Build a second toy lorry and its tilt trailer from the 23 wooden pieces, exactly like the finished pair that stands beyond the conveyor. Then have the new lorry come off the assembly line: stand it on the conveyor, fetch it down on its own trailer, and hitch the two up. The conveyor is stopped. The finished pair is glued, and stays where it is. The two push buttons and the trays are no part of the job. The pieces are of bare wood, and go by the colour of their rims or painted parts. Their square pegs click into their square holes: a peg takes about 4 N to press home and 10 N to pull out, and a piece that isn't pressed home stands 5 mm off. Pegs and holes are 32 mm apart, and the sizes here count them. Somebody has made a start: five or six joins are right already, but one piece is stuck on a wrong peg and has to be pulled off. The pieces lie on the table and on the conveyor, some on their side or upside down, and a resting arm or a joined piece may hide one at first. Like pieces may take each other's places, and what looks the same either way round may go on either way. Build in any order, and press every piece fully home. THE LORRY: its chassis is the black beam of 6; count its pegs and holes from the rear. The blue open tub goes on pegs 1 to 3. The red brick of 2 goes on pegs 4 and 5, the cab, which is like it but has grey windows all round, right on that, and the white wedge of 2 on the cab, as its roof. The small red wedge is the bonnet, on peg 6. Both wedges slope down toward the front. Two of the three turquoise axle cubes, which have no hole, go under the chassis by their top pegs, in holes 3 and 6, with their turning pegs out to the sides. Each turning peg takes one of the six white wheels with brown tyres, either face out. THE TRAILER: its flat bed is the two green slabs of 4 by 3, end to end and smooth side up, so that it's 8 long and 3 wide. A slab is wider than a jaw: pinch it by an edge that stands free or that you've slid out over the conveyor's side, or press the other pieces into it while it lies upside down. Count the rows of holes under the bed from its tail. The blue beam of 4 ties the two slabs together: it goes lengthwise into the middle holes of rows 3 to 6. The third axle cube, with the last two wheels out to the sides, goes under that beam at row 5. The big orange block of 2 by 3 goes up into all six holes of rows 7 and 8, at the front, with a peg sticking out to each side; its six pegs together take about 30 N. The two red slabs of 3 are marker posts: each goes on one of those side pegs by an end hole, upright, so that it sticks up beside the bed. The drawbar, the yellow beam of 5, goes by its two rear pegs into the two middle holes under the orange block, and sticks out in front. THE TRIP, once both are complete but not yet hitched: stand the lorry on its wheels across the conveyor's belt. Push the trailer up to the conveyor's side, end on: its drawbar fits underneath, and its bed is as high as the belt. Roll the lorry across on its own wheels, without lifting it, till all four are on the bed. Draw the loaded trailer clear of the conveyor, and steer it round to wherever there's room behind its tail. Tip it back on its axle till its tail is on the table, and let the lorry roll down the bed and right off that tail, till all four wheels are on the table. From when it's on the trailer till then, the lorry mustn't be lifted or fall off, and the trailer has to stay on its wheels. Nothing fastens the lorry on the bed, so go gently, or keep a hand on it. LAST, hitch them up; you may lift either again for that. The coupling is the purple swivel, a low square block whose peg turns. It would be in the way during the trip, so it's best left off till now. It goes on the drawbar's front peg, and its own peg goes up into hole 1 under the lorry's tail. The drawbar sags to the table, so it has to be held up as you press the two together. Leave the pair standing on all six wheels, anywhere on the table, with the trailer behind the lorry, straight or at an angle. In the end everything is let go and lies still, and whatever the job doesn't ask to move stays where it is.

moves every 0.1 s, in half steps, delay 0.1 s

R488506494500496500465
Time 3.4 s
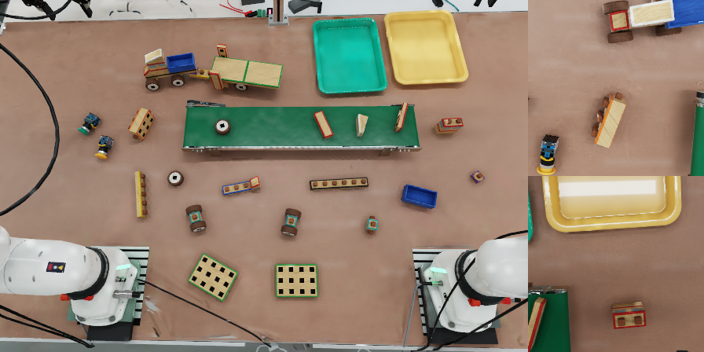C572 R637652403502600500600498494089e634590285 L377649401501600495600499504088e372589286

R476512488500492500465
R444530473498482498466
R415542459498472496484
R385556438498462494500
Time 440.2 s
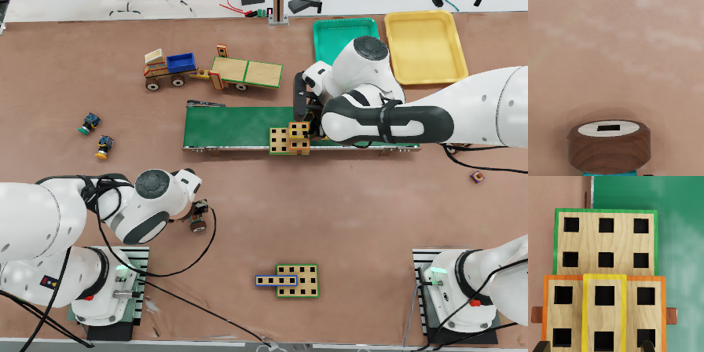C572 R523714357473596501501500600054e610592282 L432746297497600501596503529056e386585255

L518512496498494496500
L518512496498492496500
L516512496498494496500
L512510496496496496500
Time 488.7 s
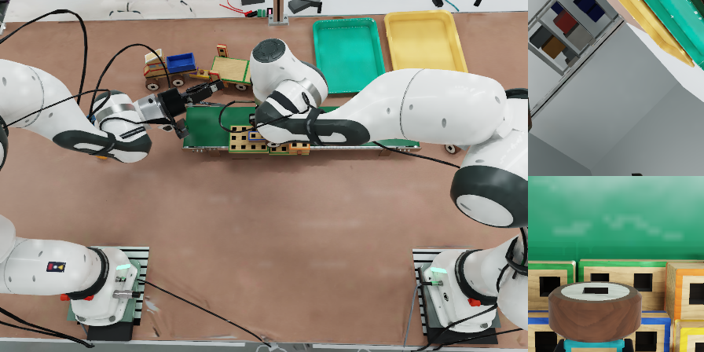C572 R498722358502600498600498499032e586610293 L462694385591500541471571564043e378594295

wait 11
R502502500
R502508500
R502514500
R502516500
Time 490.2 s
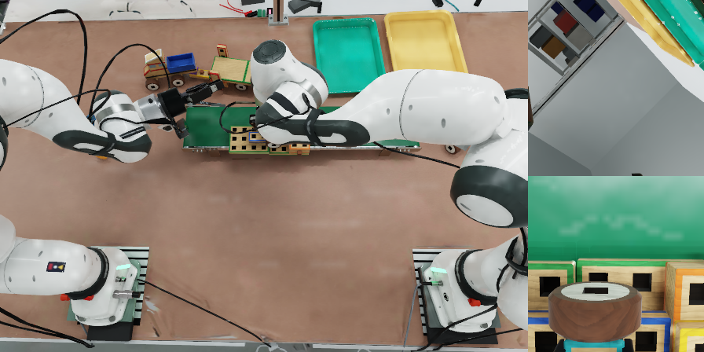C572 R498723358502600498600498499032e586610293 L462694385591500541471571564043e378594295

R502514500
R502512500
R502510500
R500508500
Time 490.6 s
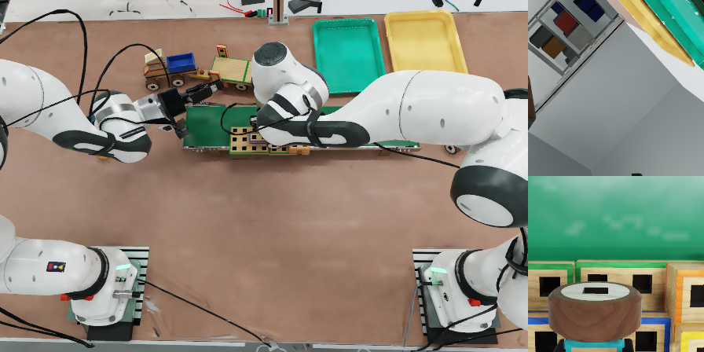C572 R498724358502600498600498499032e586610293 L462694385591500541471571564043e378594295

R500508502
R500506502
R500506502
R500506502
R500506502
R500504502
R498504502
hold
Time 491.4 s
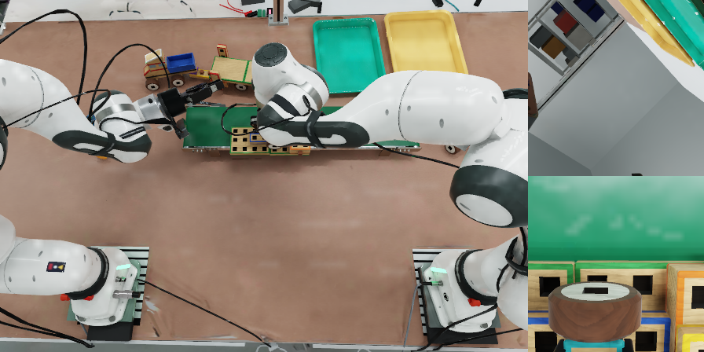C572 R499725358502600498600498499032e586610293 L462694385591500541471571564043e378594295

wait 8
R498504502
R500506500
R500512500
R502518498
R504526496498500498490
R506534494
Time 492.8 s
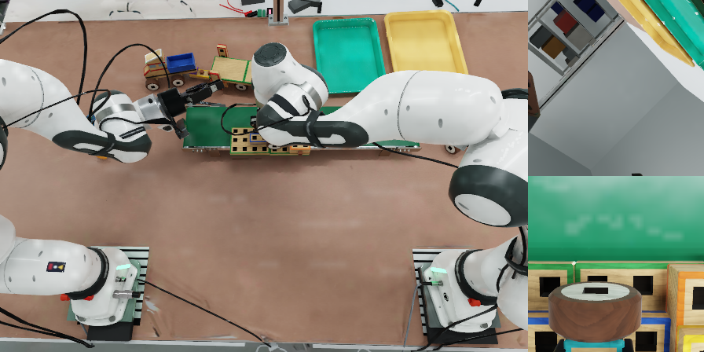C572 R499725358502600498600498499032e585611293 L462694385591500541471571564043e378594295

R506538494
R508538492
R508536492
R508538492
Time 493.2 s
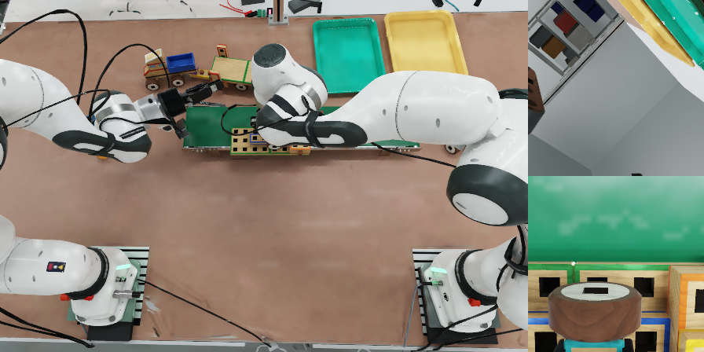C572 R499726358502600498600498499032e585611293 L462694385591500541471571564043e378594295

R506532492
R506526494
R504520496
R502512498500500500490
R500508498
R500506498
R500506498
R500506498
R500506498
R500506498
R500506498
R500506498
R500506498
R500504498
R500506498
R500506498
R500504498
R500506498
R500504498
R500504498500500502525
R500502498500500502525
R500500500500500500525
R502494500500500500516
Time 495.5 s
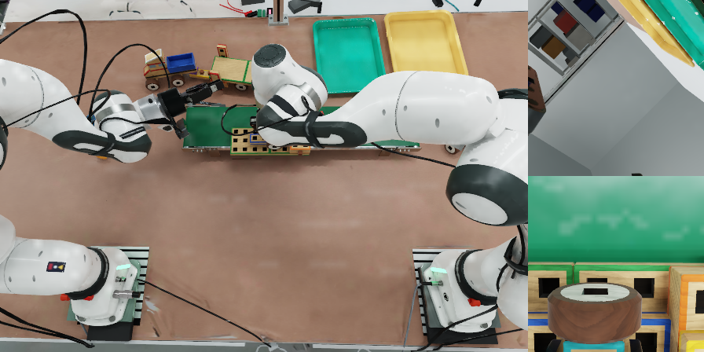C572 R499728358503600497600497499053e585612294 L462694385591500541471571564043e378594295

R500482500
R498472502
R496468502
R496470500
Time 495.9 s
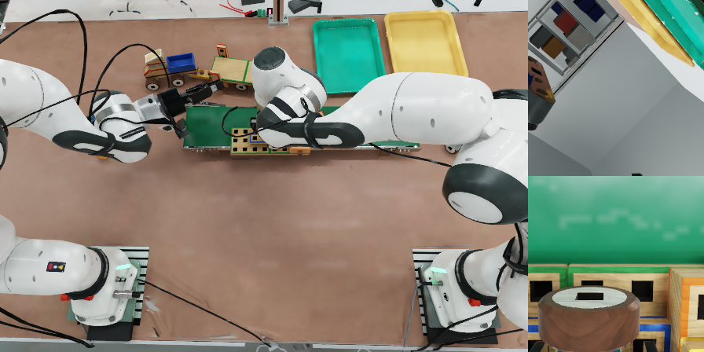C572 R499729358503600497600497499056e584612294 L462694385591500541471571564043e378594295

R498466500
R500462498
R500438498
R500414498502498500500
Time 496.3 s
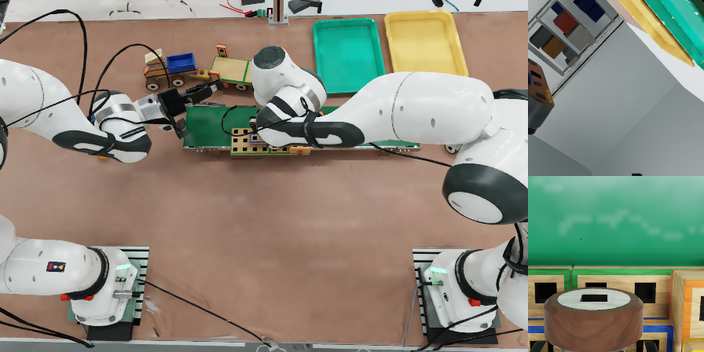C572 R499728358503600497600497499056e585612294 L462694385591500541471571564043e378594295

R506378492508492492475
R512346486514484486475
R518336476526472472476
R520336466536462464493
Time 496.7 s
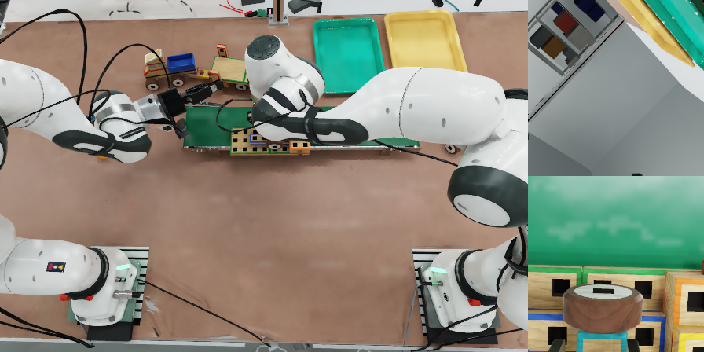C572 R498717360506600501600494503035e585610292 L462694385591500541471571564043e378594295

R523364458547454457500
R525392456553452453500
R531422460555452449500
R537442462557452449500
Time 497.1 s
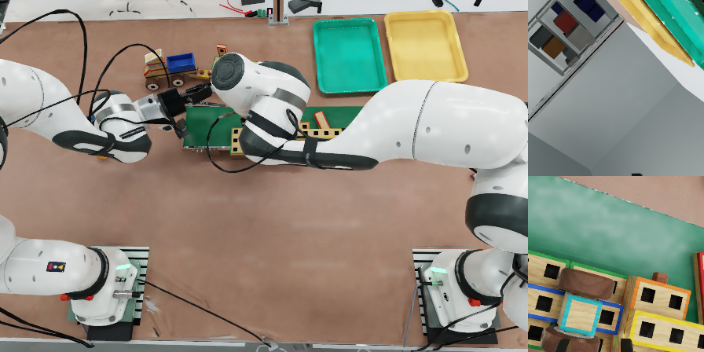C572 R498700355524593527592469524031e585606283 L462694385591500541471571564043e378594295

R542456467557452449500
R544462469557450451500
R546468469557450451500
R548472469557450453500
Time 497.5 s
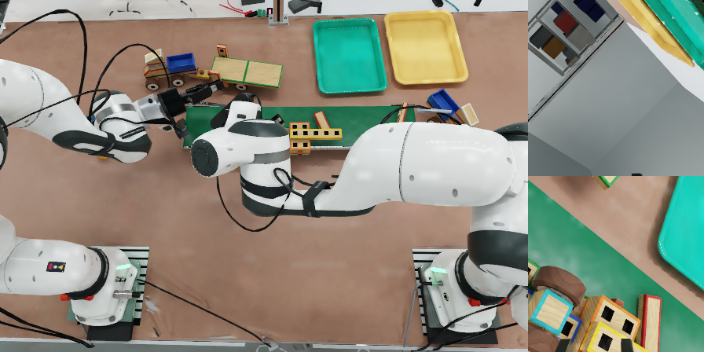C572 R499699350535569563567434535031e581605274 L462694385591500541471571564043e378594295

R548482467557450453500
R546490467557450455500
R544506469557448455500
R540522471559448455500
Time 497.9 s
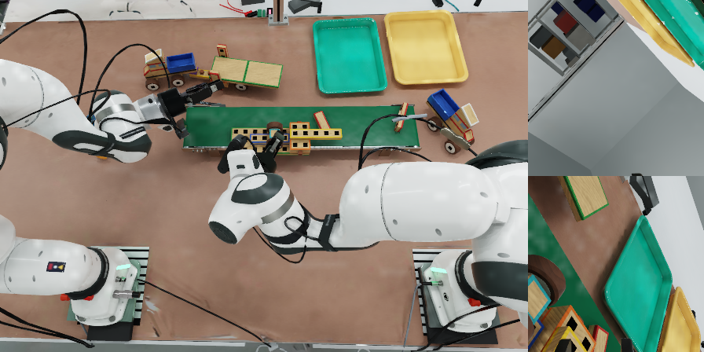C572 R502702345530544585540414531031e578606268 L462694385591500541471571564043e378594295

R534554472557450457500
R528580474553452459500
R520596480544460467500
R512598488538468475500
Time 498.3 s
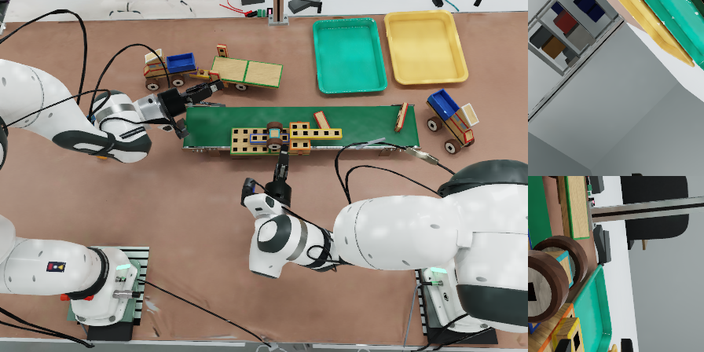C572 R506715340512516598510402515031e572611263 L462694385591500541471571564043e378594295

R504568496528480486500
R496538502522486496500e460554469
R488496508516492502500e482524474
R482466508512494506500
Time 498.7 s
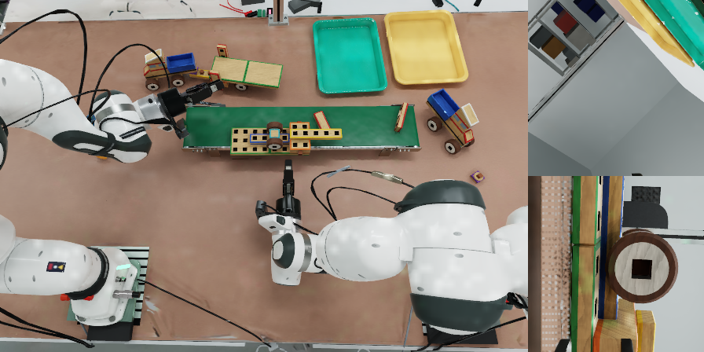C572 R509733338503505600498400505031e563623260 L462694385591500541471571564043e378594295

R482452508510496508500
R488452506508498508500
R492454506508498508500
R496456504508498506500
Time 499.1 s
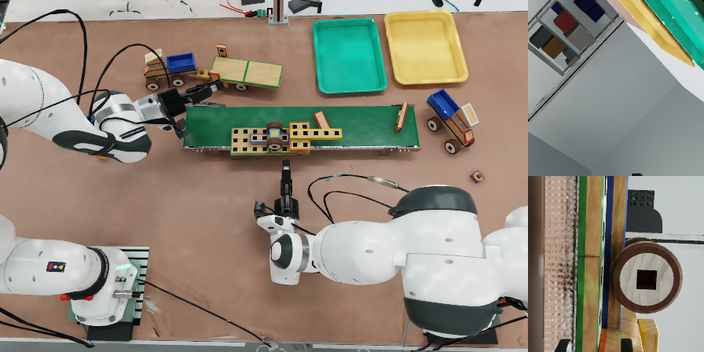C572 R508733338502503600498400503031e561625259 L462694385591500541471571564043e378594295

R498462502506498506500
R500470500504498504500
R502480498
R506488498
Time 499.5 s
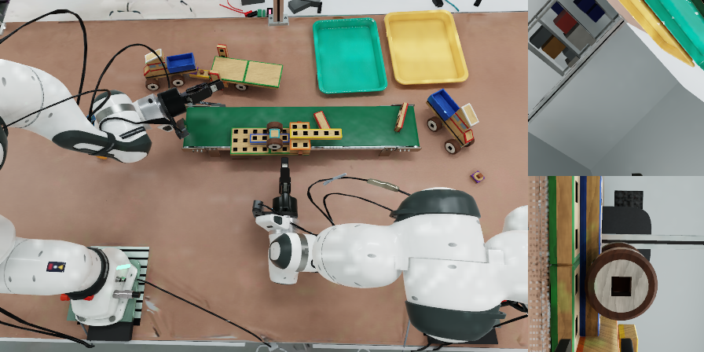C572 R506729339502500600500400500031e562625257 L462694385591500541471571564043e378594295

R508496498
R508500500
R506502500
hold
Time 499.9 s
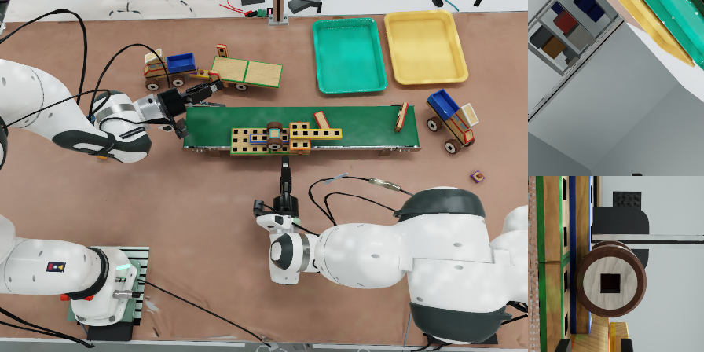C572 R507728339501500600501400500031e563623257 L462694385591500541471571564043e378594295

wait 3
R498504502
R498508502
R498518506
R498526508
R498538514
R498550518
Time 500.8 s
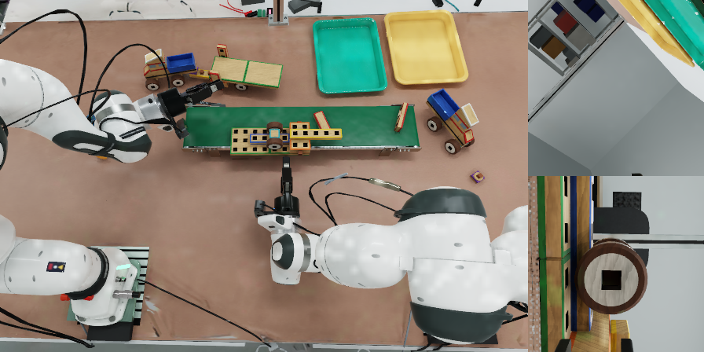C572 R507728339501500600501400500031e563623257 L462694385591500541471571564043e378594295

R498554522
R496552526
R492544528
R490536526
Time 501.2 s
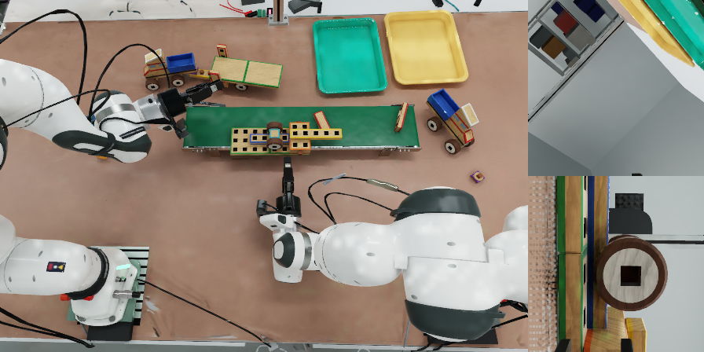C572 R509732340500500600500400500031e562625258 L462694385591500541471571564043e378594295

R488530524
R488526520
R488524516
R490526512
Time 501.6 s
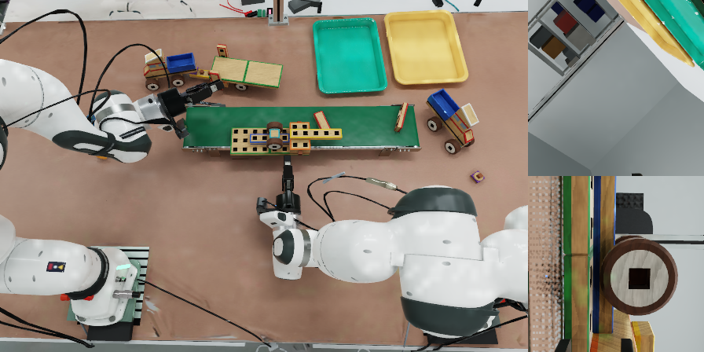C572 R508732342500500600501400500031e561626259 L462694385591500541471571564043e378594295

R490526512
R492524510
R494518508
R496510504
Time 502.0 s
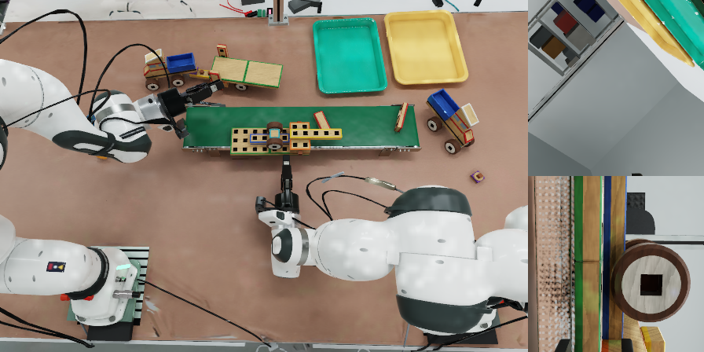C572 R508735343501500600501400500031e560628259 L462694385591500541471571564043e378594295

hold
R500496498
R502492498
R502492498
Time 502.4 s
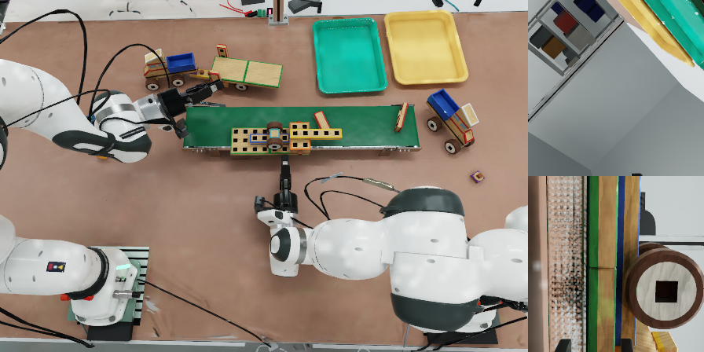C572 R507737344501500600501400500031e559630260 L462694385591500541471571564043e378594295

R504492498
R504492498
R504492498
R504492498
R504492498
R504492498
R504494498
R504494498
R506496498
R506498498
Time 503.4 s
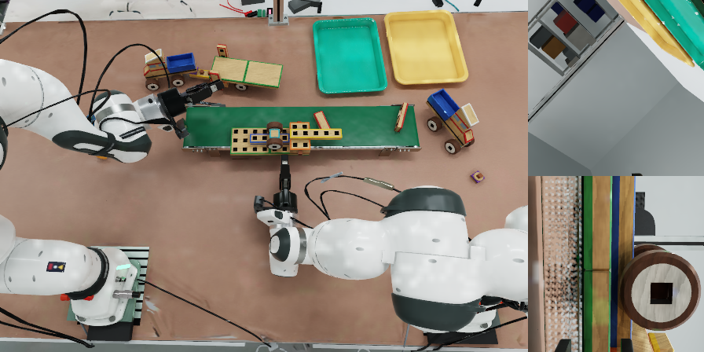C572 R507736344501500600501400500031e559630260 L462694385591500541471571564043e378594295

R504500498
hold
hold
hold
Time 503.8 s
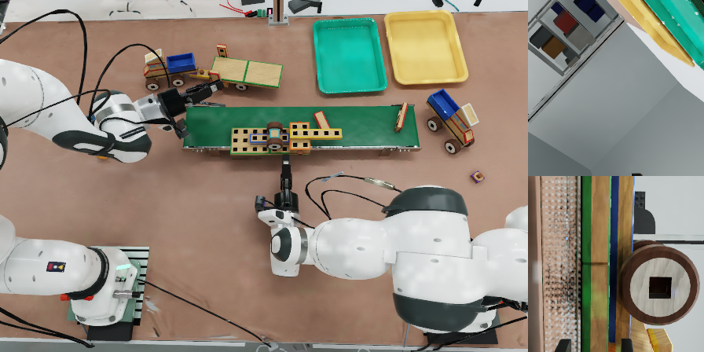C572 R507736344501500600501400500031e559629260 L462694385591500541471571564043e378594295

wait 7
R498500502
R498500508
R498500512
R498502520
R498502526
R498502532
R498506534
R498508536
R496512534
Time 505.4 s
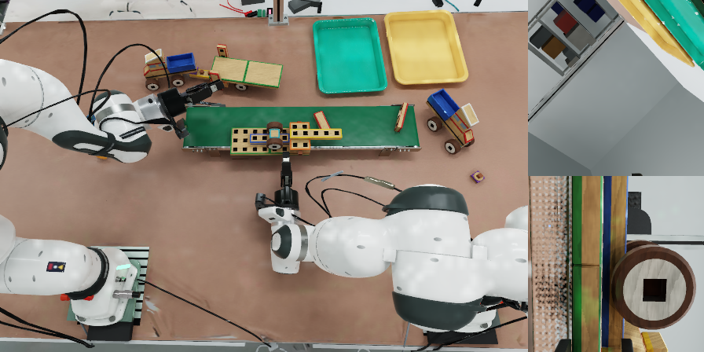C572 R508734346501499600500400499031e559629260 L462694385591500541471571564043e378594295

R494512530
R494512528
R494512524
R494512522
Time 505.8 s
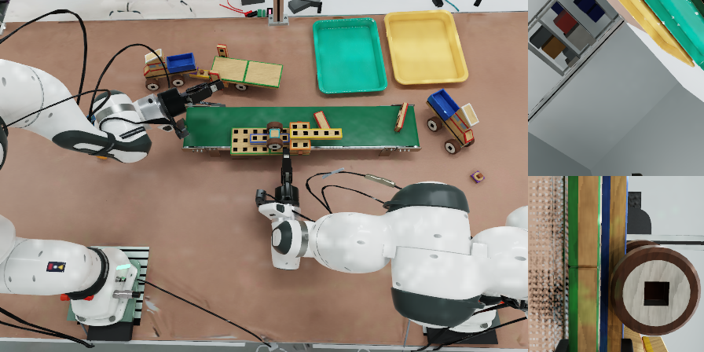C572 R508734349501499600500400499031e560629261 L462694385591500541471571564043e378594295

R494512518
R494512516
R494514516
R494514516
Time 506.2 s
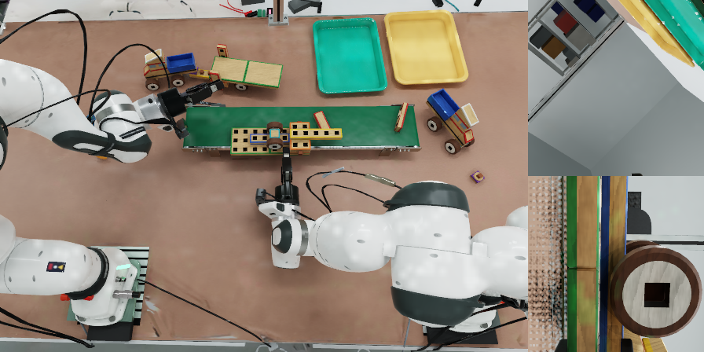C572 R508734350501499600500400499031e560629262 L462694385591500541471571564043e378594295

R494512514
R494510510
R496508504
R496506500
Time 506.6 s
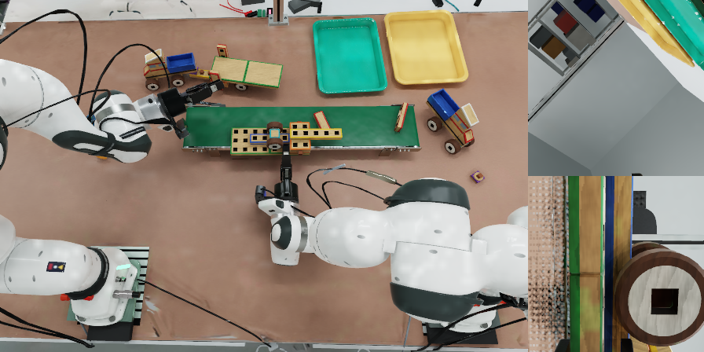C572 R508735352501501600501400500031e560629263 L462694385591500541471571564043e378594295

R496506498
R498504498
R498502498
hold
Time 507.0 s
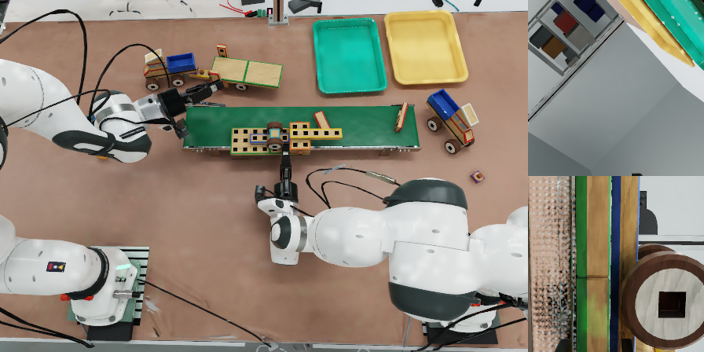C572 R507736352501501600501400501031e559630263 L462694385591500541471571564043e378594295

R498496496
R498496496
R500496496
R500496496
R500496498
R502496498
R502496500
R502496500
R502496500
hold
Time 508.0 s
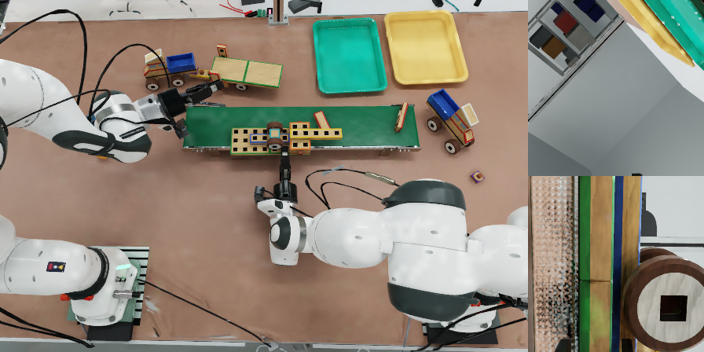C572 R507736351501500600501400500031e559631263 L462694385591500541471571564043e378594295

hold
hold
R502500500498500500469
R502500500498500500469
R502500500498500500471
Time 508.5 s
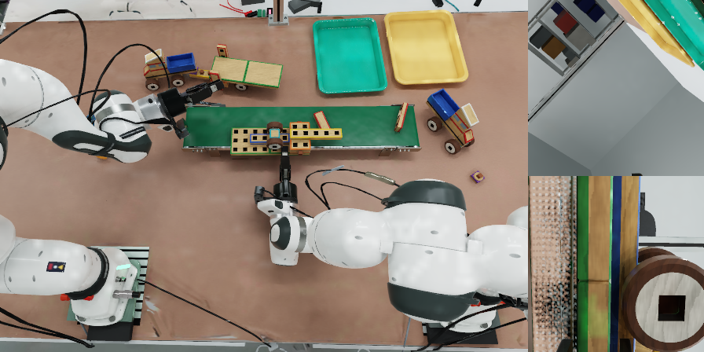C572 R507736351501500600501400500023e559631263 L462694385591500541471571564043e378594295

R502500500498500500484
R502500500498500500484
R502500500498500500484
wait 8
R502498500496500500490
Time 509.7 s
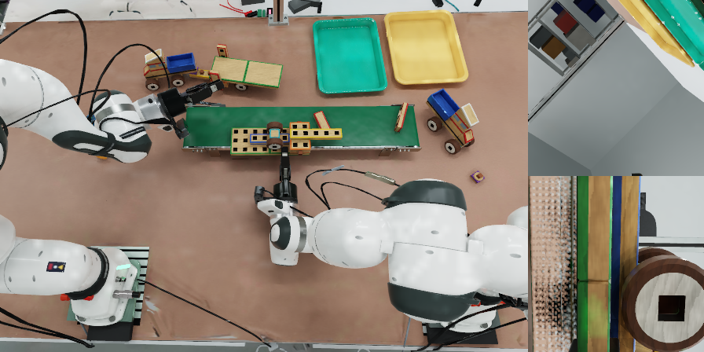C572 R507736351501500600501400500017e559630263 L462694385591500541471571564043e378594295

R502496500494500500490
R502490502486500500490
R502486502480500500490
R502480504472500500490
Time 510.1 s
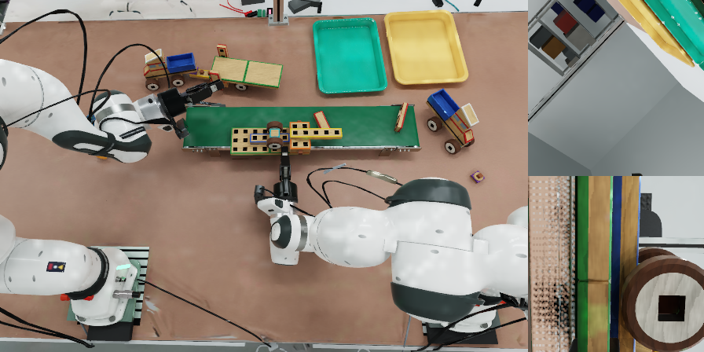C572 R507735351501504600500400504017e561628263 L462694385591500541471571564043e378594295

R502476504466502500490
R502474506460502499490
R502472508456502499490
R504468510452502499490
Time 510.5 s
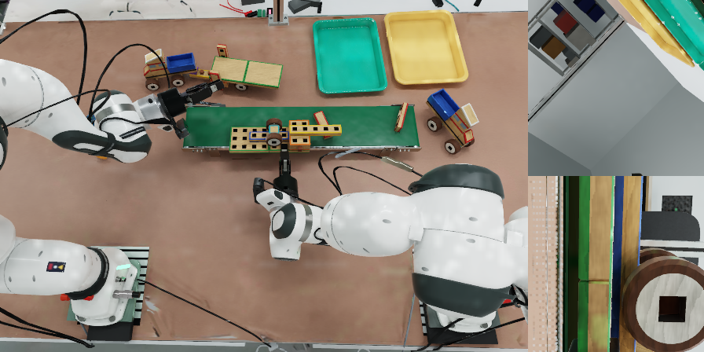C572 R506733352500520598500402520017e567618266 L462694385591500541471571564043e378594295

R506466512448504499490
R506464516444504499490
R506464518440504497490
R506464520440502497490
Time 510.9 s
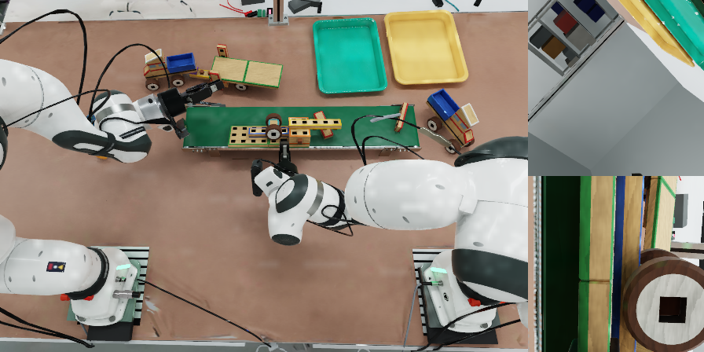C572 R506728355500546589499411546017e578607272 L462694385591500541471571564043e378594295

R506462520440502497490
R506458518440502497490
R502454518442502497490
R498446516442502499490
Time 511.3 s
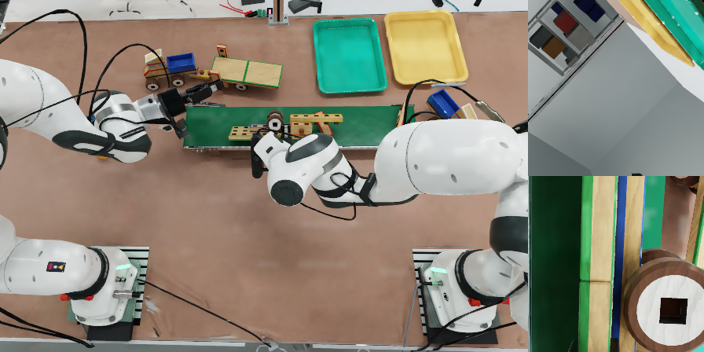C572 R507723357501574568498432574017e589600277 L462694385591500541471571564043e378594295

R490440518444502499490
R486436518444502499490
R484434518444502499490
R486444504450502497490
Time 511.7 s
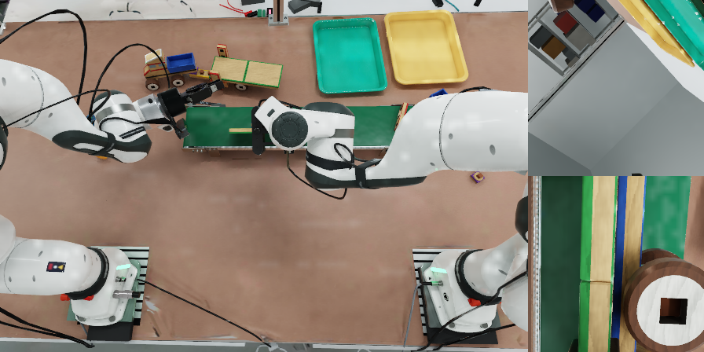C572 R509716359501591541498459591017e597597281 L462694385591500541471571564043e378594295

R484452492454500497490
R484470466464500498490
R487482446472498498490
R489492428480498498490
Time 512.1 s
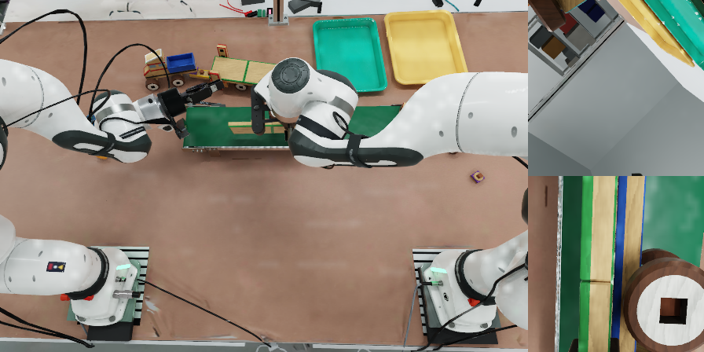C572 R509710358501598521497479598017e599597283 L462694385591500541471571564043e378594295

R493496416484496498490
R499494410486496498490
R507492408486496498490
R511490408486496500490
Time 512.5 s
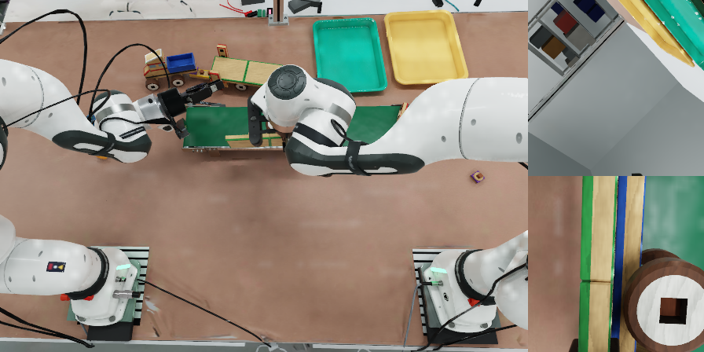C572 R507711348501599516494485599017e600596282 L462694385591500541471571564043e378594295

R511488408486496500490
R509488408488496500490
R505488408488496500490
R503490408488496500490
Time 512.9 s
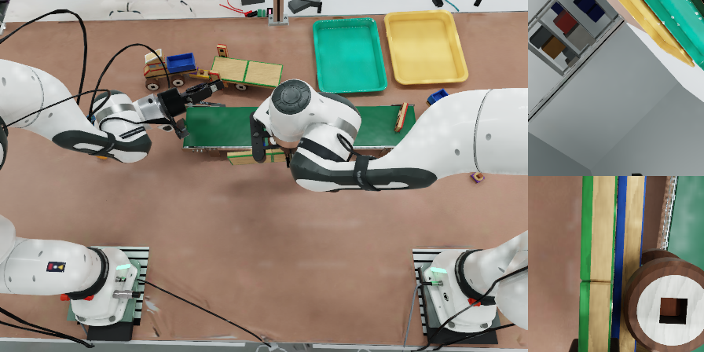C572 R509711336501599511491489599017e603593278 L462694385591500541471571564043e378594295

R501490408488496500490
R501490410488496502490
R501490412490496502490
R503488412490496502490
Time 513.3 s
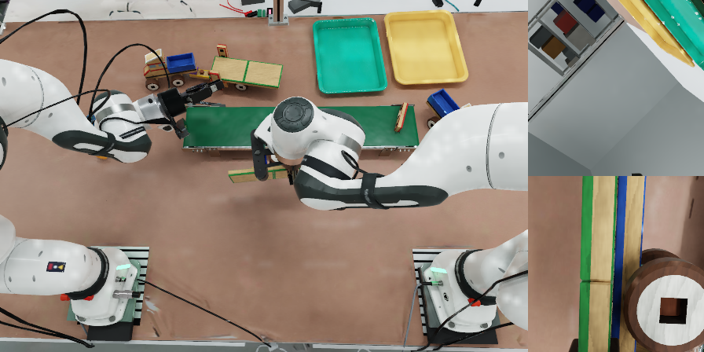C572 R510712324501600507488493599017e605591274 L462694385591500541471571564043e378594295

R503488410490496502490
R501488410490496502490
R501488410490496502490
R499486434492498502490
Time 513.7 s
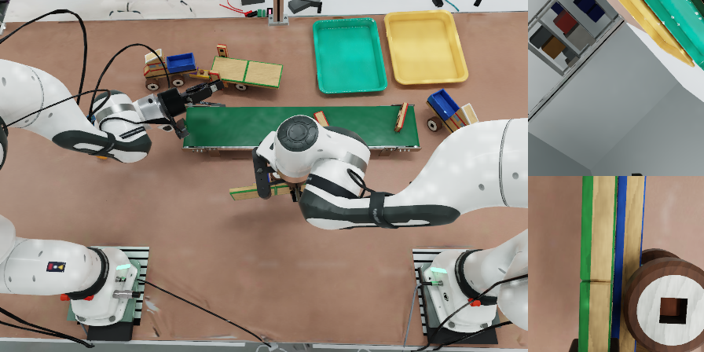C572 R511713312501600504485497599017e608589270 L462694385591500541471571564043e378594295

R497484458492500502490
R494484480
R492484490
R490486492
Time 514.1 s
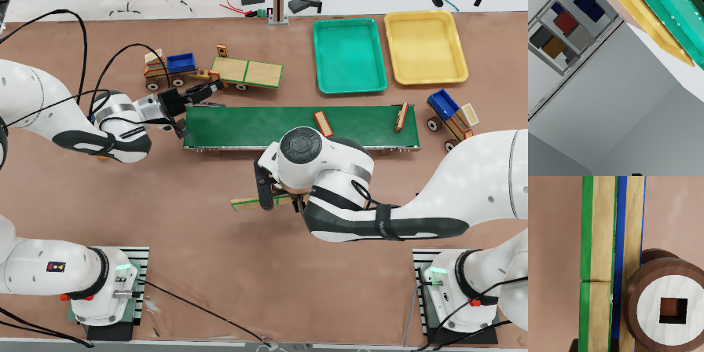C572 R512713306501600502483498599017e609589268 L462694385591500541471571564043e378594295

R490486492
R492486494
R492486496
R494490498
